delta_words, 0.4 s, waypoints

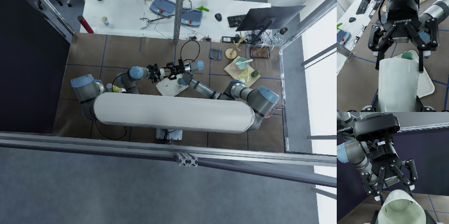R -36 1163 537, -98 9 -17, -17 0 98, 76. L -91 1171 526, 35 87 35, 29 25 -92, 61. Camera 1581, 1 98 18, 100 -1 0

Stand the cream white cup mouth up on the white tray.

R right 0 close 40 L left 24 up 21 near 12 open 16
